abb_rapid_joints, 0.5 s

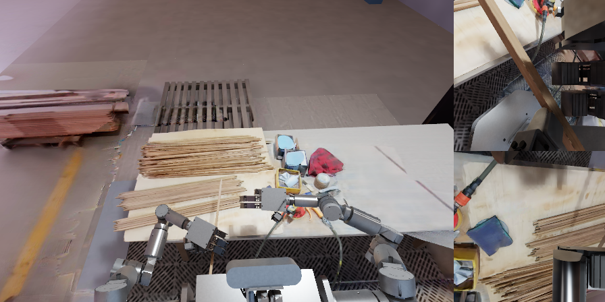R joints -51 62 -151 109 83 -24 117, 443 -103 230, 26 3 -96, -58 -79 -18, 123, tips -61 -28 152, -102 -168 146, -78 -189 143, -5 -90 65. L joints -118 -80 -75 67 -112 -113 -75, 285 116 178, -4 -21 -98, -14 -97 22, 7, tips -57 97 113, -56 112 111, -27 121 112, -11 105 33. Camera -105 78 1239, 67 -3 -74, -5 -100 -1
T_ROB_R: MoveAbsJ [-51.3,62.4,-151.4,109.5,83.0,-24.2,116.7], vmax, fine, tool0;
T_ROB_R: g_MoveTo 123.5;
T_ROB_R: Set_thumb [-60.7,-28.4,151.9];
T_ROB_R: Set_index [-101.9,-168.1,146.1];
T_ROB_R: Set_middle [-77.6,-188.8,142.5];
T_ROB_R: Set_ring [-5.4,-90.1,64.8];
T_ROB_L: MoveAbsJ [-118.4,-80.1,-74.8,67.0,-112.3,-112.6,-75.3], vmax, fine, tool0;
T_ROB_L: g_MoveTo 6.9;
T_ROB_L: Set_thumb [-56.9,96.6,113.0];
T_ROB_L: Set_index [-55.8,112.3,111.4];
T_ROB_L: Set_middle [-27.1,120.8,112.2];
T_ROB_L: Set_ring [-11.0,104.9,32.7];

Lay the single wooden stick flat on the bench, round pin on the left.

T_ROB_R: MoveAbsJ [-45.8,85.4,-139.7,81.4,102.8,-54.6,98.0], vmax, fine, tool0;
T_ROB_R: g_MoveTo 124.0;
T_ROB_R: Set_thumb [-60.4,-28.5,151.8];
T_ROB_R: Set_index [-102.1,-168.4,146.1];
T_ROB_R: Set_middle [-78.0,-189.3,142.4];
T_ROB_L: MoveAbsJ [-120.2,-84.8,-70.5,64.2,-110.4,-114.8,-74.4], vmax, fine, tool0;
T_ROB_L: g_MoveTo 5.4;
T_ROB_L: Set_thumb [-56.7,96.1,113.5];
T_ROB_L: Set_index [-55.7,111.8,111.0];
T_ROB_L: Set_middle [-26.9,120.3,111.8];
T_ROB_L: Set_ring [-11.2,104.9,32.2];
